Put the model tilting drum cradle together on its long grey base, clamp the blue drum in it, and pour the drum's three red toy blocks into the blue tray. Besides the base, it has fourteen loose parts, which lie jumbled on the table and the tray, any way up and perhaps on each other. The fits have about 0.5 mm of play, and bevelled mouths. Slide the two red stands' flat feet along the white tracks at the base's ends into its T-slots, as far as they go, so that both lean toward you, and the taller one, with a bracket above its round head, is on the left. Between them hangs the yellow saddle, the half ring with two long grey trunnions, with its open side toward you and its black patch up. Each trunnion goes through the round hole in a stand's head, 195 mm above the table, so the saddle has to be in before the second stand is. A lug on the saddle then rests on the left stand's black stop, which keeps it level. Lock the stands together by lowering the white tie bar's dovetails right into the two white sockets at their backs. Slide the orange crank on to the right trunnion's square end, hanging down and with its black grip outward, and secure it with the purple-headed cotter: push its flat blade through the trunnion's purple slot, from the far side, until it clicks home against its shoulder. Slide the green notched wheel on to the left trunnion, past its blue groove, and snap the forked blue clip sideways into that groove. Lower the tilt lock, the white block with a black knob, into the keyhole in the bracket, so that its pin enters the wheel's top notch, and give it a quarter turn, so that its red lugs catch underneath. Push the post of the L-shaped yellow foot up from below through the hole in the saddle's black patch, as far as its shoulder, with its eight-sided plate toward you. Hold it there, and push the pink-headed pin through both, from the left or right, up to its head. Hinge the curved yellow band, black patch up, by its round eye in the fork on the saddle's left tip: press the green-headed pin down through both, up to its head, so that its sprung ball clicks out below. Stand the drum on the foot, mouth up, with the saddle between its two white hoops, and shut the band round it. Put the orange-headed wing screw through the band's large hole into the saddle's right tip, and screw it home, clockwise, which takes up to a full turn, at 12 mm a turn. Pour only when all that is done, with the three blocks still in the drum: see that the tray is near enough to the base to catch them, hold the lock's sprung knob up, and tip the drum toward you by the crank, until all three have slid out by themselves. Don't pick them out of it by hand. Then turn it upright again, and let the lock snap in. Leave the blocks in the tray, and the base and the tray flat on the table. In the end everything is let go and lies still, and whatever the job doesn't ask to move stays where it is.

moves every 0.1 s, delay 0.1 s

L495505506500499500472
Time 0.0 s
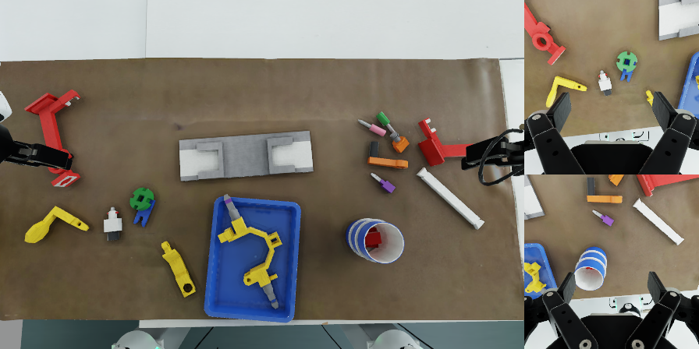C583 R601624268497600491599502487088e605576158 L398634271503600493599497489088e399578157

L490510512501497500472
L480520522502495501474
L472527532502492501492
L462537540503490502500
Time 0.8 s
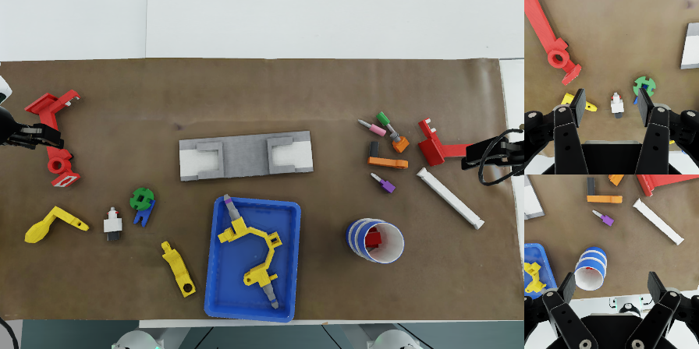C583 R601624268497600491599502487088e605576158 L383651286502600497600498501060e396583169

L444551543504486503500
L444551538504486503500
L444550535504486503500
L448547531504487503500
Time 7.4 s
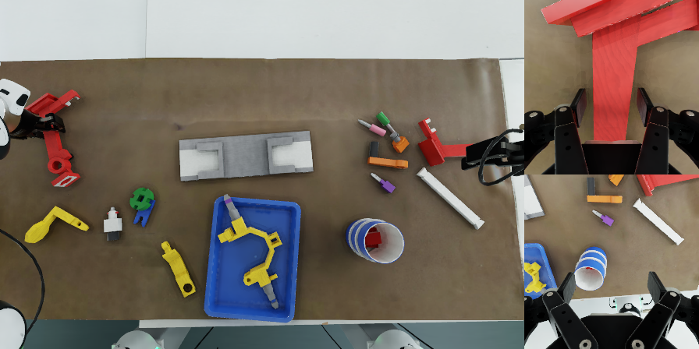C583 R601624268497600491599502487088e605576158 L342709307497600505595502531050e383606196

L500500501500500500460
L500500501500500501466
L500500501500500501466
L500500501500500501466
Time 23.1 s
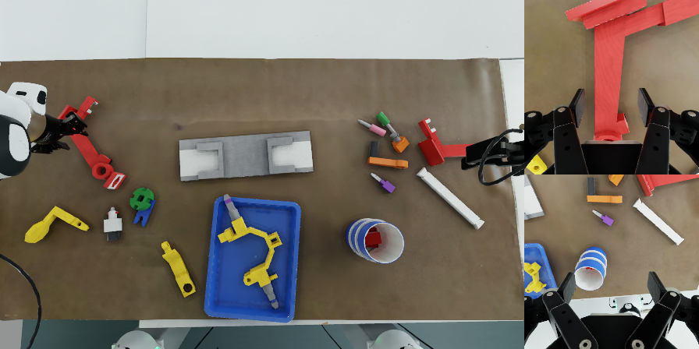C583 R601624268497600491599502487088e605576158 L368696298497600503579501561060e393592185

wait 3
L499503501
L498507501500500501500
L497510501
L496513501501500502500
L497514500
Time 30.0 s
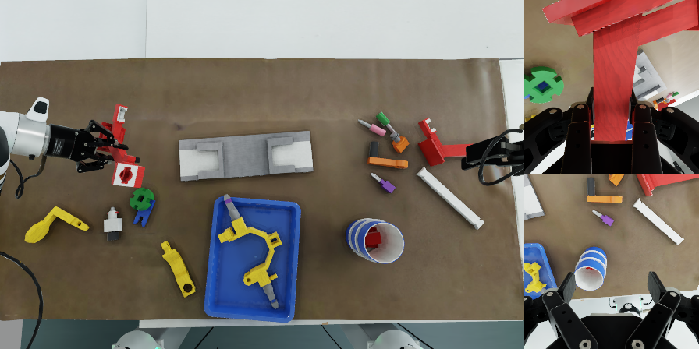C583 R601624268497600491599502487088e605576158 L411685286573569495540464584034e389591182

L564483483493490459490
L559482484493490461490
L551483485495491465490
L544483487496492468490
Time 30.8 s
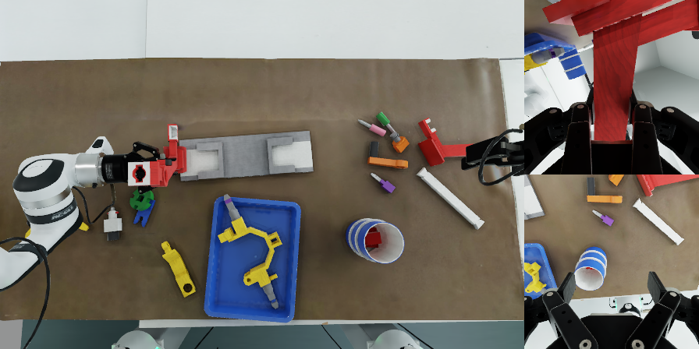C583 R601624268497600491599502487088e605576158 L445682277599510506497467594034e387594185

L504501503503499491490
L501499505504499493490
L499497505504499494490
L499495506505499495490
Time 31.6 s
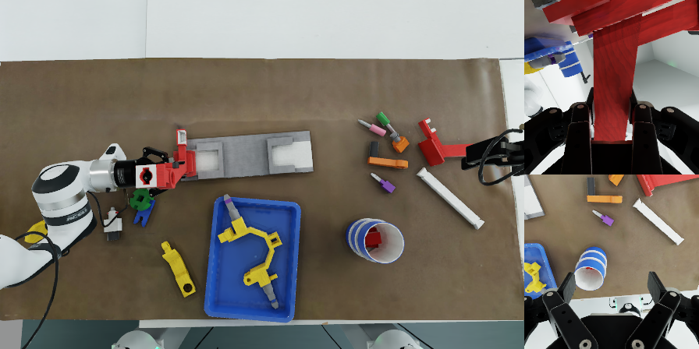C583 R601624268497600491599502487088e605576158 L449687276600504508494469595034e386597189

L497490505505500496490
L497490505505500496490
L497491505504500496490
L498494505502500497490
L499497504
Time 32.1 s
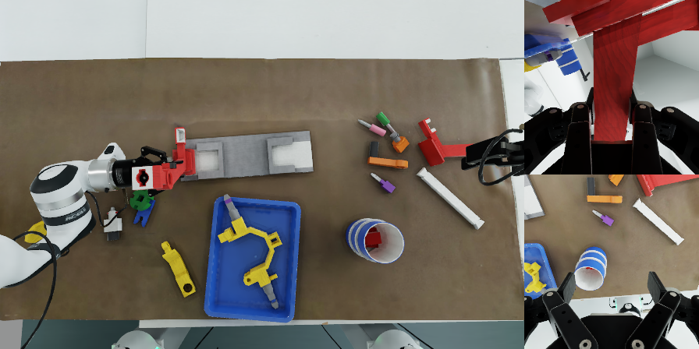C583 R601624268497600491599502487088e605576158 L448685276600501508493466594034e386597189

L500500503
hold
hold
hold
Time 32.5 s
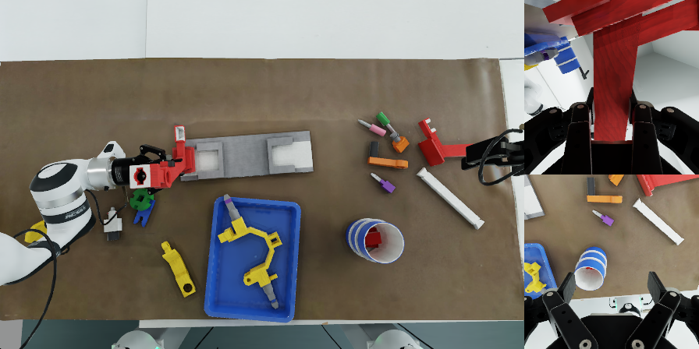C583 R601624268497600491599502487088e605576158 L448685277600500508492465593034e385598189

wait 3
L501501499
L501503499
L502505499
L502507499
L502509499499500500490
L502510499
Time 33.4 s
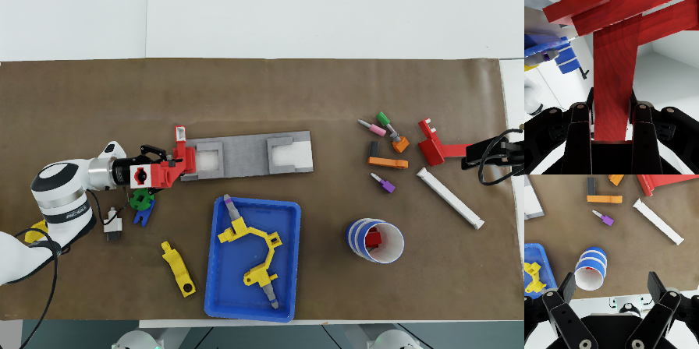C583 R601624268497600491599502487088e605576158 L448685277600500508492466594034e385598190

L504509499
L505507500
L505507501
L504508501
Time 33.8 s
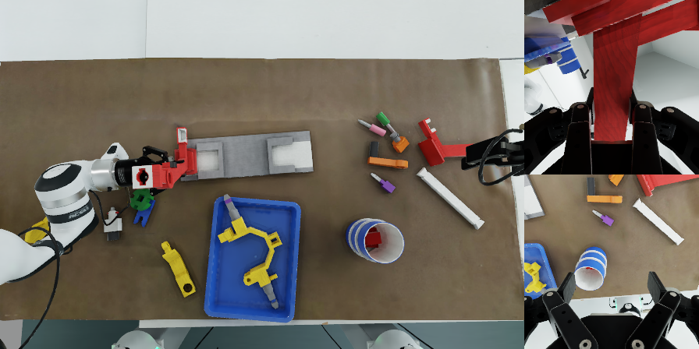C583 R601624268497600491599502487088e605576158 L449687277600499508492466594034e385599191

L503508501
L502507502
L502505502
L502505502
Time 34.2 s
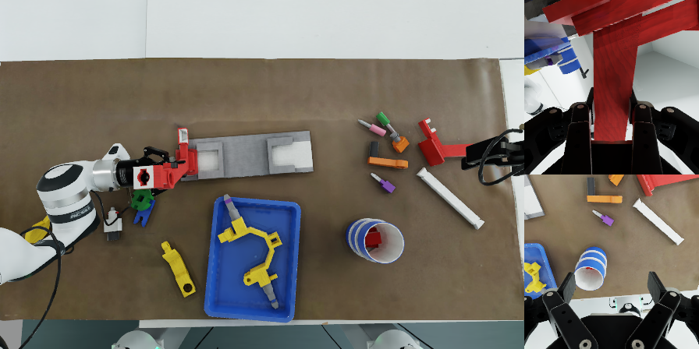C583 R601624268497600491599502487088e605576158 L449688277600498508492466594034e385600191

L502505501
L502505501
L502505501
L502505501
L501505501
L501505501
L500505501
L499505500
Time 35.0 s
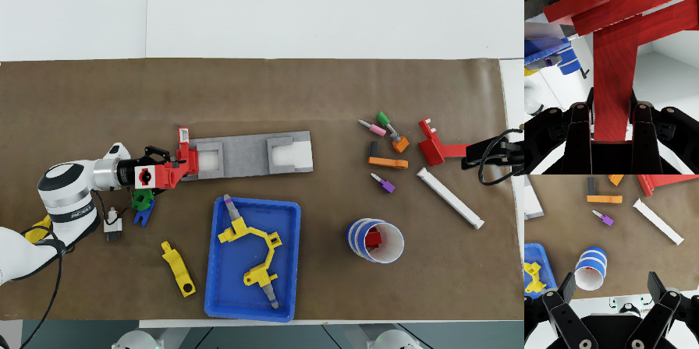C583 R601624268497600491599502487088e605576158 L450688277600499508492466594034e385600191

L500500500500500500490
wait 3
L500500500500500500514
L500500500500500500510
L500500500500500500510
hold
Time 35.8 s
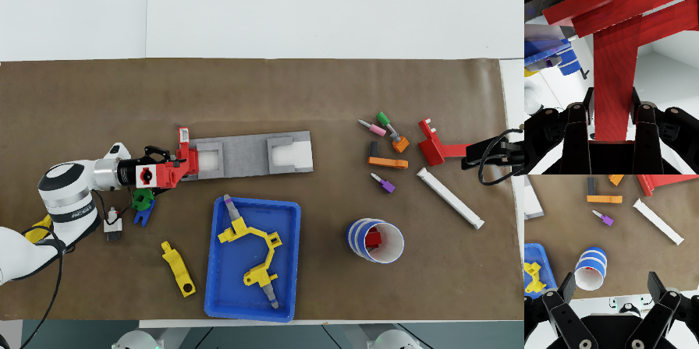C583 R601624268497600491599502487088e605576158 L450688277600499508492466594043e385600191

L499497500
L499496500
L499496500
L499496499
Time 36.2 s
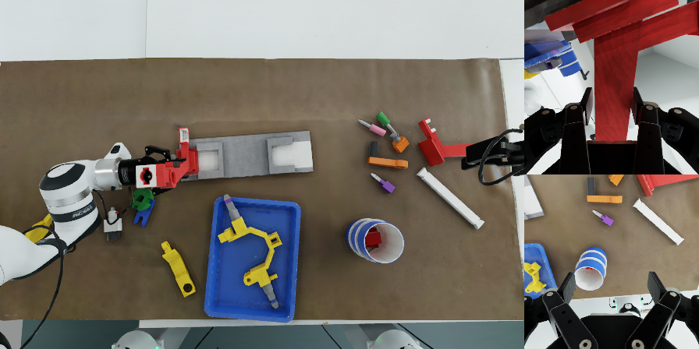C583 R601624268497600491599502487088e605576158 L450689277600499508492466594044e385600192

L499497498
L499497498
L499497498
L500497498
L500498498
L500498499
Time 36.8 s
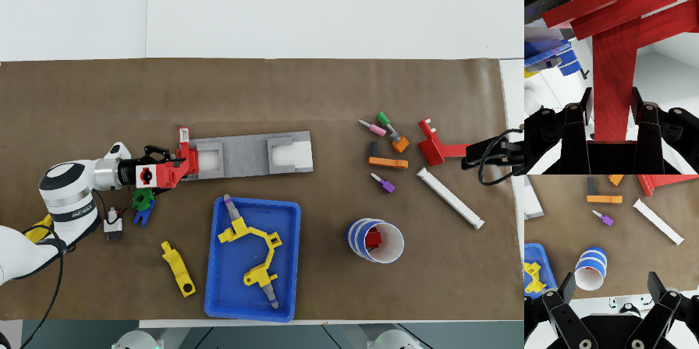C583 R601624268497600491599502487088e605576158 L450688277600499508492466594044e385600192

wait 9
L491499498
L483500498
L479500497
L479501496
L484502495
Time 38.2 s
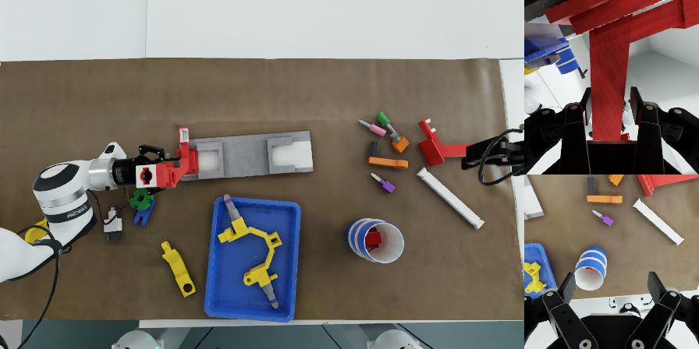C583 R601624268497600491599502487088e605576158 L446687278600498510490466593044e384600191

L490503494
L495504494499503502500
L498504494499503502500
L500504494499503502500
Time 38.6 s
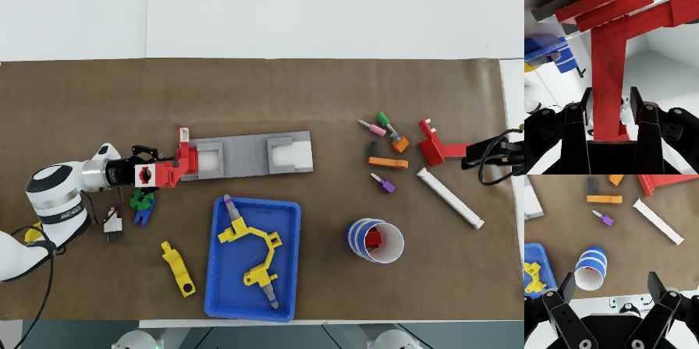C583 R601624268497600491599502487088e605576158 L442687278599497511489466593044e383600191

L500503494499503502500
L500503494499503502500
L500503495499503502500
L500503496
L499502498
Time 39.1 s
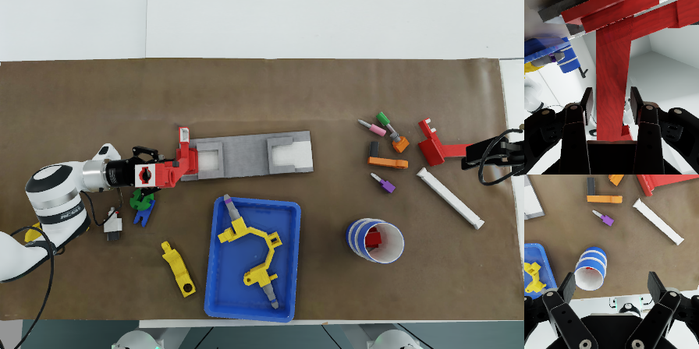C583 R601624268497600491599502487088e605576158 L442688277600498509491466594044e383600191

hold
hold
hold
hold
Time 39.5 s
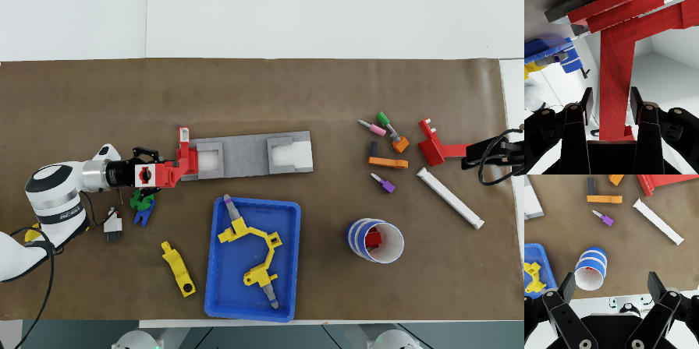C583 R601624268497600491599502487088e605576158 L442688276600499508492466594044e383600191

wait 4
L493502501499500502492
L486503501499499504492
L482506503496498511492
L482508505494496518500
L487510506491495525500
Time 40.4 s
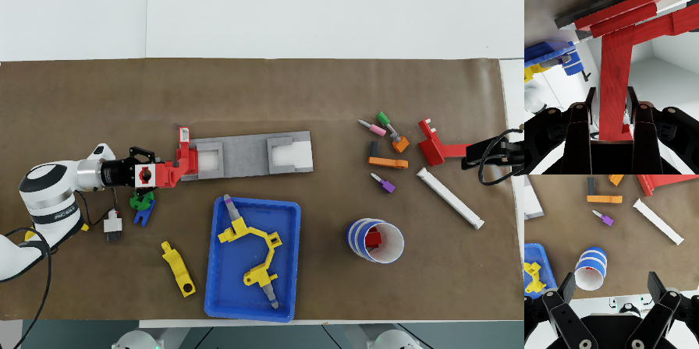C583 R601624268497600491599502487088e605576158 L438690277600505508494469595036e383599190

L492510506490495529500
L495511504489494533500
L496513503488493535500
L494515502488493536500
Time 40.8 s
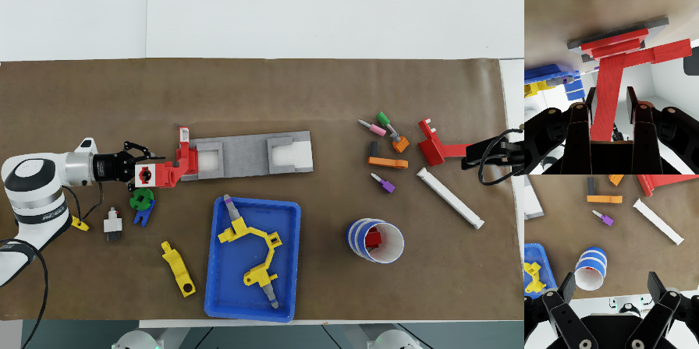C583 R601624268497600491599502487088e605576158 L433694281593534510497479598036e387593184

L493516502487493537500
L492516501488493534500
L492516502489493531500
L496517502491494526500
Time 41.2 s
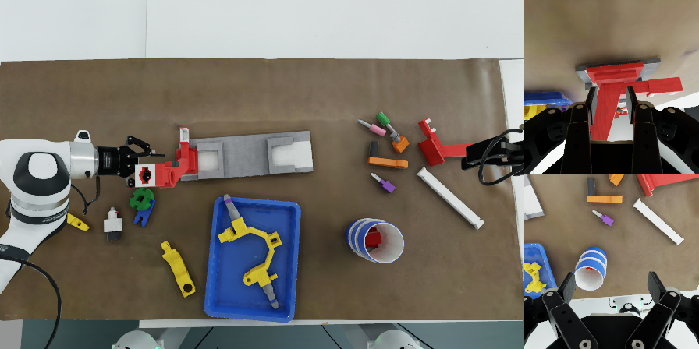C583 R601624268497600491599502487088e605576158 L430698282573568508497492600036e395588178

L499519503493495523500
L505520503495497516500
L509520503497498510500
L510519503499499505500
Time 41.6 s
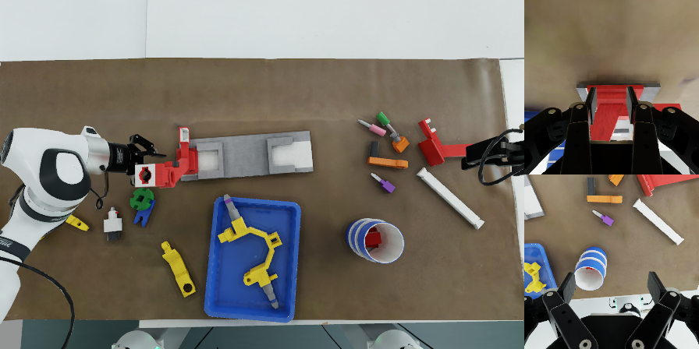C583 R601624268497600491599502487088e605576158 L430702283555583504493499600036e399587177

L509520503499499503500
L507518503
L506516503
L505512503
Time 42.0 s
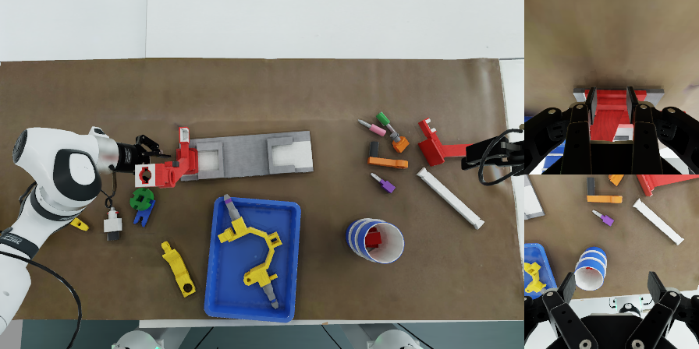C583 R601624268497600491599502487088e605576158 L432705283553585504492500600036e400588178

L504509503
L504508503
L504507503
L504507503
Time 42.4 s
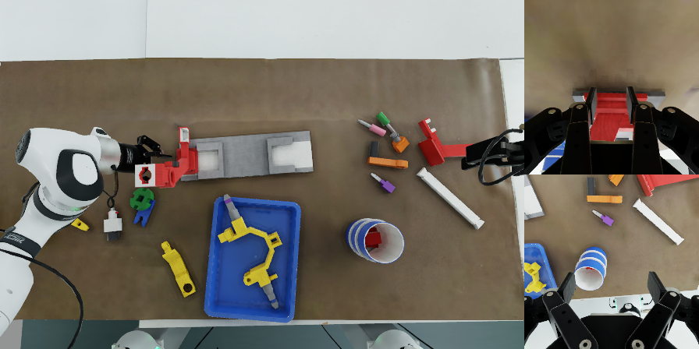C583 R601624268497600491599502487088e605576158 L432706283553585504492500600036e400588179

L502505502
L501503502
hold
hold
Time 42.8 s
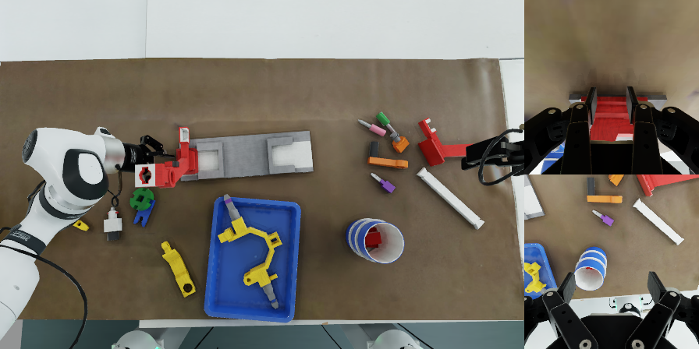C583 R601624268497600491599502487088e605576158 L433708284552585504492500600036e401589180

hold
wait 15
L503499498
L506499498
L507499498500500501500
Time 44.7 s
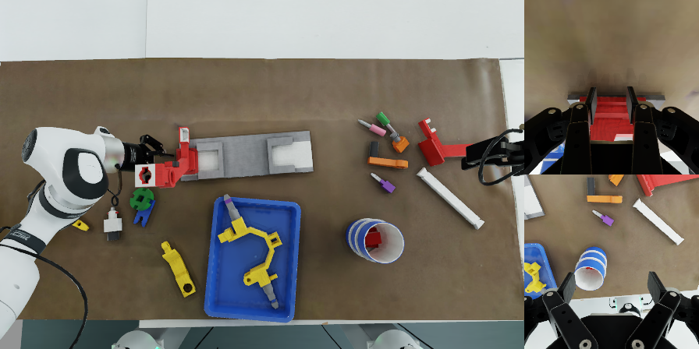C583 R601624268497600491599502487088e605576158 L433708284552585504492500600036e401589180

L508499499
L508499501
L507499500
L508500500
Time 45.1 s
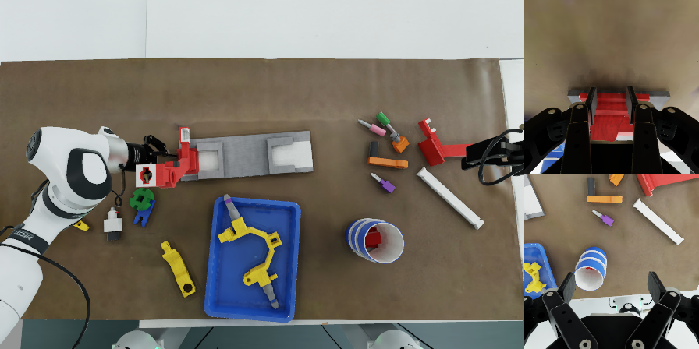C583 R601624268497600491599502487088e605576158 L436708283552585503492501600036e402589180

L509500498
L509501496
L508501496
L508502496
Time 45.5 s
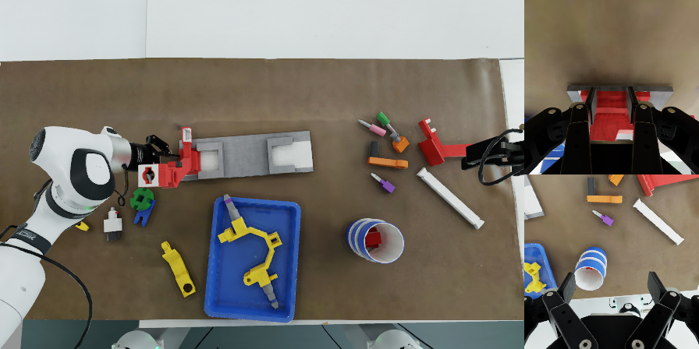C583 R601624268497600491599502487088e605576158 L438707283552585503493501600036e402589180

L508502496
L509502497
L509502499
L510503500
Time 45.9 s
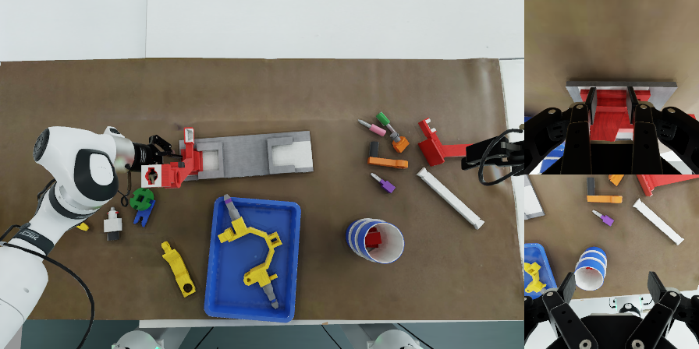C583 R601624268497600491599502487088e605576158 L440707283552585503493501600036e403589180

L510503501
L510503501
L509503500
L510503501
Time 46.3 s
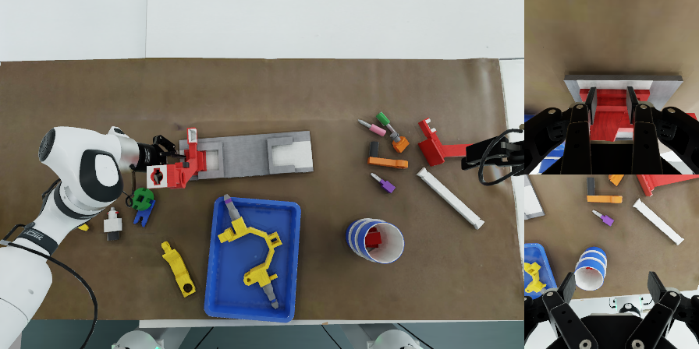C583 R601624268497600491599502487088e605576158 L443707283552585503493501600036e404589180

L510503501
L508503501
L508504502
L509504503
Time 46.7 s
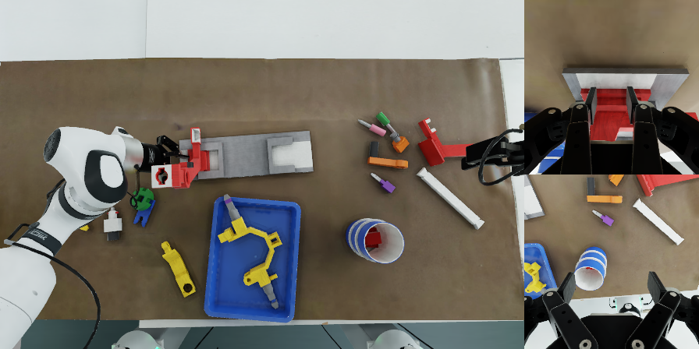C583 R601624268497600491599502487088e605576158 L445707283552586503493501600036e404589180

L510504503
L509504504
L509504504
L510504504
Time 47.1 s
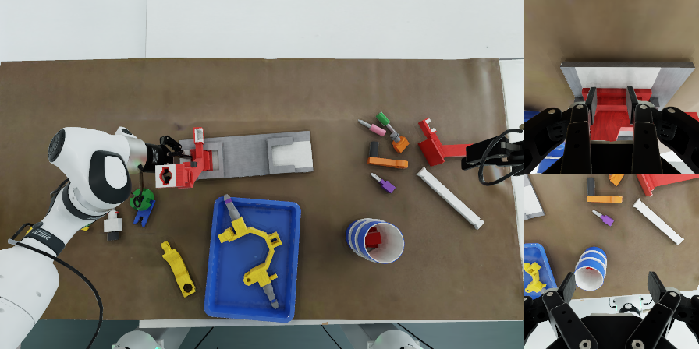C583 R601624268497600491599502487088e605576158 L447707283552586503493501600036e405589180

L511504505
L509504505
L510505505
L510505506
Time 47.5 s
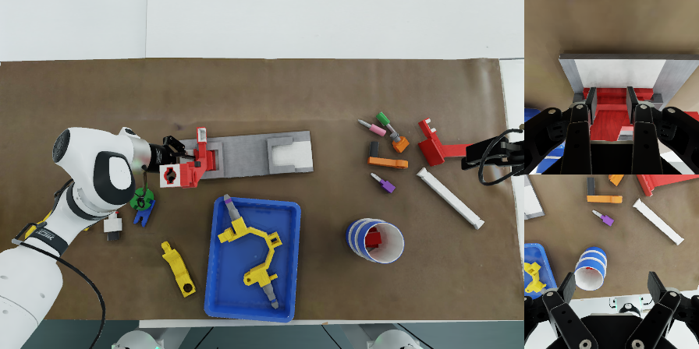C583 R601624268497600491599502487088e605576158 L450707283552586503493501600036e406589180

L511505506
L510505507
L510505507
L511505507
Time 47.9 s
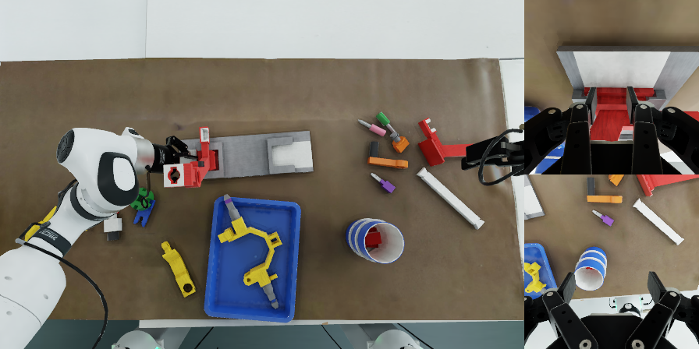C583 R601624268497600491599502487088e605576158 L452706283551586503493501600036e406589180

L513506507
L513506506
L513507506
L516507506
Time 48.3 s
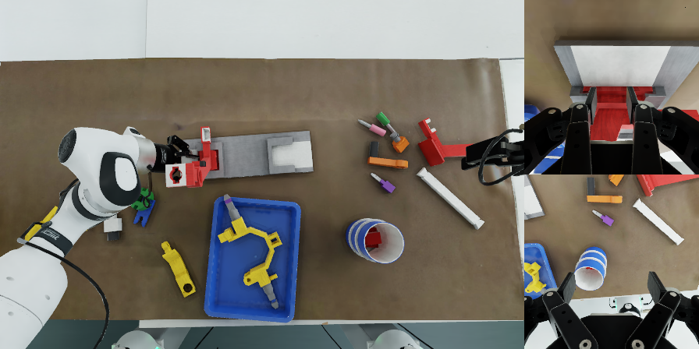C583 R601624268497600491599502487088e605576158 L453706283551586504492500600036e406589180

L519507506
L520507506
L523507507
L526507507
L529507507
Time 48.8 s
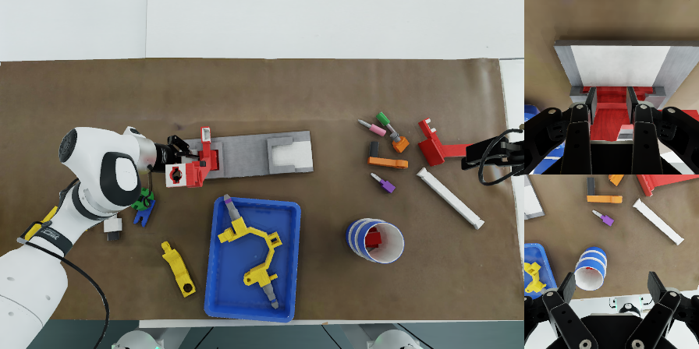C583 R601624268497600491599502487088e605576158 L453706283551586504492500600036e407589180

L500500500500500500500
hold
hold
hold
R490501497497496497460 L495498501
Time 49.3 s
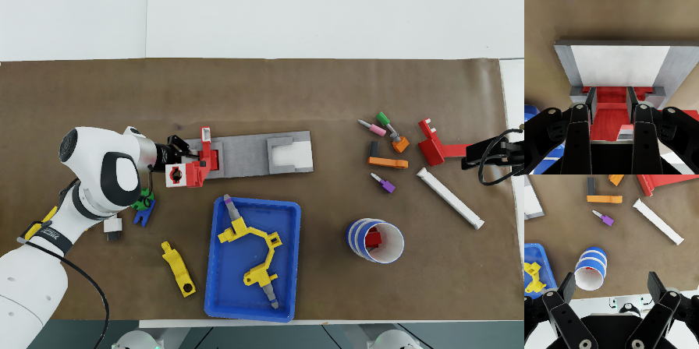C583 R601624268497600491599502487088e605576158 L453706283550586503492500600036e407589179

R481502494495492495460 L490495502
R464505489490485490460 L481490503
R453507488487479486466 L473486504
R438513487485472483482 L462478501502504499500
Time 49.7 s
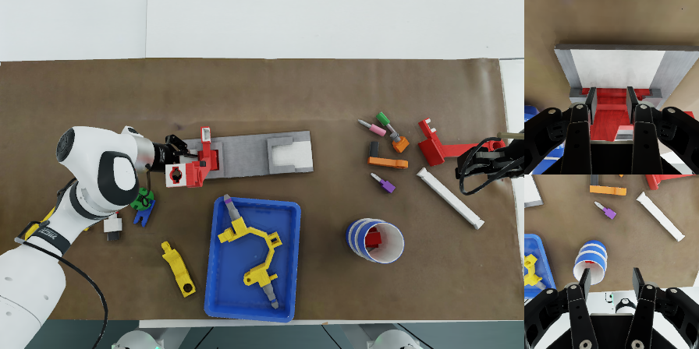C583 R594625264502599485600498495051e603577159 L450706284550586504491501600036e406588179

R429518487484468482489 L455471497504508500500
R425525487485466482500 L451462484510519503500
R425529487486465484500 L450455473514527506500
R427533488487466486500 L449448459517534508500
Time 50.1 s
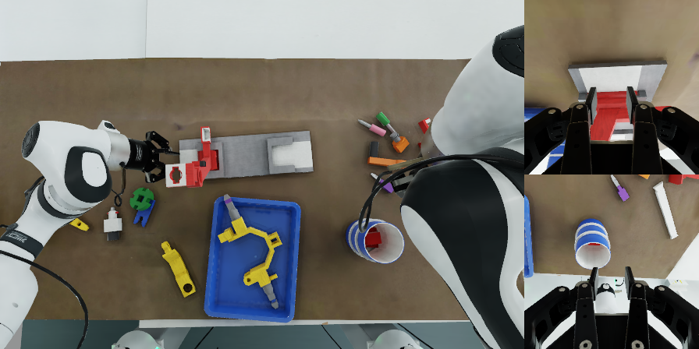C583 R571631257525594475594482528036e596580166 L438698283549587503501496600036e403586175

R428534487488467489500 L449444448518539510500
R429536488490468491500 L447442442518541512500
R429538488492469493500 L446442440518542513500
R430540487493471496500 L446443440516541513500
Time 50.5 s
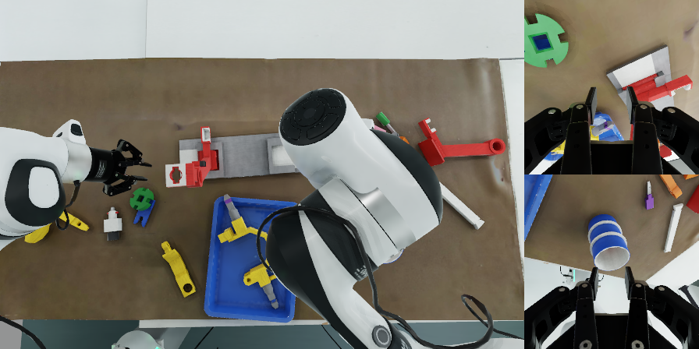C583 R547642251543587477577478560036e586585173 L422681272540591501539482590036e400579159

R429542488494473498500 L446444441515541514500
R429545490495475500500 L446446442513540514500
R428548492496476502500 L447447444511539515500
R429551493496478504500 L450450447509536514500
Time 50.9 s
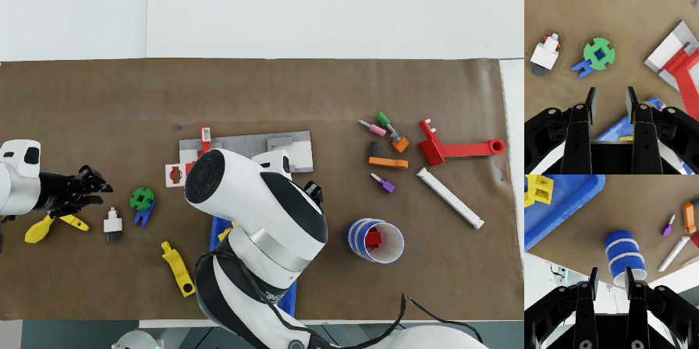C583 R526656243550585483558482579036e577590176 L406664256526597500574480564036e399575139

R430553493496480505500 L454453451507534514500
R437551494497484505500 L459459457505530512500
R442548495497487505500 L464465462503527511500
R451543497498489505500 L470472469502522509500
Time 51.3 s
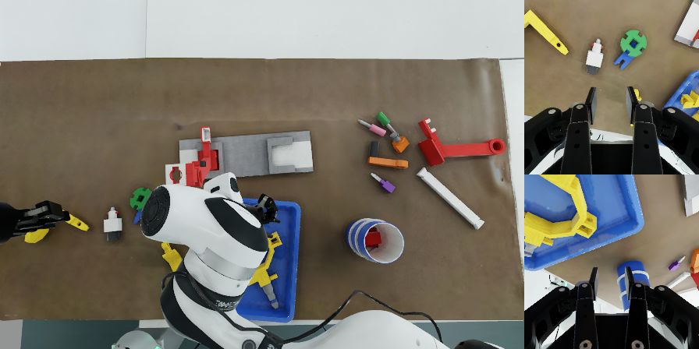C583 R506671238548587488544488589036e569597180 L392648243512599500593489535036e400576124

R457538499498491505500 L474476474501519508500
R468534501499493504500 L478480480501515506500
R476531501500494503500 L482483483501513505500
R485528502500495502500 L485486488500510504500
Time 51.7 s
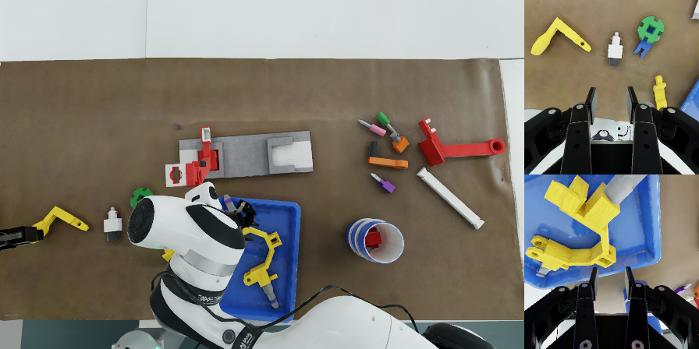C583 R495683236544589488539493592036e564603183 L385641235504600500598496519036e400577117

R491525502501495501500 L488489490500509503500
R496520501501496500500 L490491492500507502500
R499517501501496500500 L491492494500507502500
R500514500502496500500 L492493495500505501500
